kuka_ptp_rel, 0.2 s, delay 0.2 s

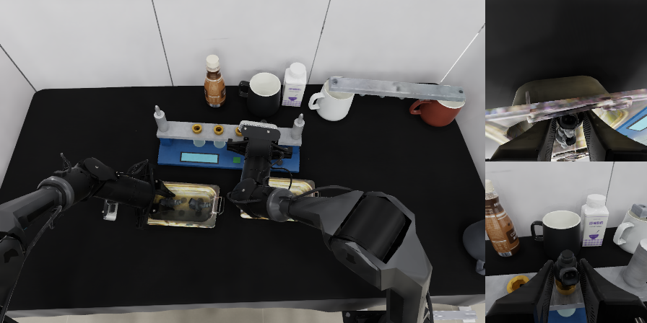R joints 45 117 -65 77 -58 -44, 446 -101 112, 94 -21 -28, -22 -98 0, 27. L joints -12 102 -53 -49 42 -56, 310 132 23, 9 -55 -83, 98 -8 16, 27. Camera -1 -10 755, 49 -5 -87, -7 -100 2

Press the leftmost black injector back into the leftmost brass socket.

R: PTP_REL {A1 -0.07, A2 -0.23, A3 -0.20, A4 -0.76, A5 -0.50, A6 0.38}
R: GRIP(0.0)
L: PTP_REL {A1 0.09, A2 -0.08, A3 -0.06, A4 -0.37, A5 -0.22, A6 0.41}
L: GRIP(0.0)
